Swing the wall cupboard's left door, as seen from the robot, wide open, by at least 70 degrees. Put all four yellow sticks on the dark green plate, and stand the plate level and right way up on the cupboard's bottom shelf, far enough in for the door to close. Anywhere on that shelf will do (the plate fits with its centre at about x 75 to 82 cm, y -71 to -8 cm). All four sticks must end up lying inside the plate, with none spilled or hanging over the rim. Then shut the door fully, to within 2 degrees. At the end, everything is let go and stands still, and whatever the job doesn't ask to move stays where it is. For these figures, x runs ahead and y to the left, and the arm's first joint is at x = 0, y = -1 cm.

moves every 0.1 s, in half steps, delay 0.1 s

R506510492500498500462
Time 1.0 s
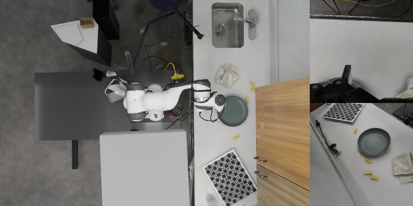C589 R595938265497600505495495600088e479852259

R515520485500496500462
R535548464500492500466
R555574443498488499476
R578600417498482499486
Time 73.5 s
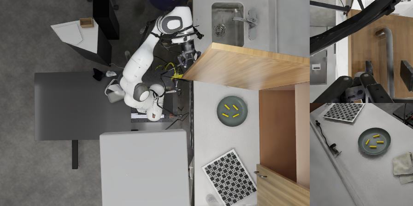C589 R557856304518540410598500520040e474857282

R463518566511492513500
R436516541524486524500
R417510515532480530500
R398506478541470537500
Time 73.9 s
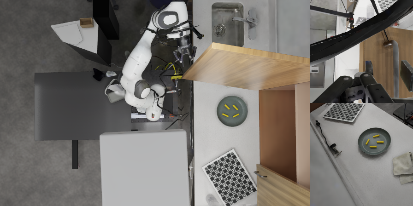C589 R550858311518545413597504522040e474858283

R386502451547462543500
R380504423554456544500
R380510406556450543500
R402522385558450540500
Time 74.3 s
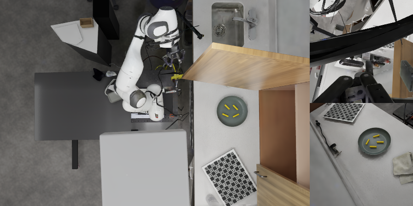C589 R534857305518569430591515539040e468858270

R423534371560450536500
R471554358565454532500
R513568351567458528500
R567590355567466524500
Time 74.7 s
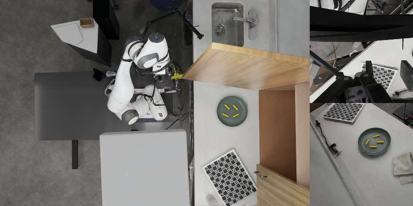C589 R521857286515590459578515560040e458865247

R603606364564472520500
R629622387554480517500
R642630405549486514500
R650636425539490511500
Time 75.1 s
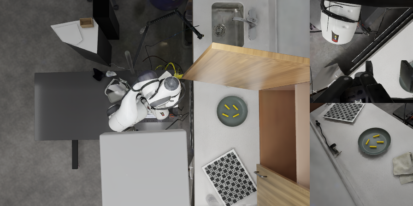C589 R536869262507600494572499569040e455874228

R656636435531494510500
R657640447526496507500
R657642454522498505500
R657644463518500505500
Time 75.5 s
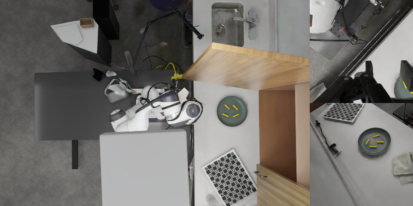C589 R555884252503600509574492567040e457876222

R657646467516500504500
R655650471512500502500
R654652473511500501500
R651654471510498498500
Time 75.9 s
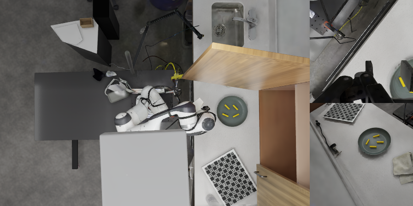C589 R577902243503598518578487561040e464874218

R646656471509498496500
R639660467507496490500
R634664464507496488500
R626668462507494483500
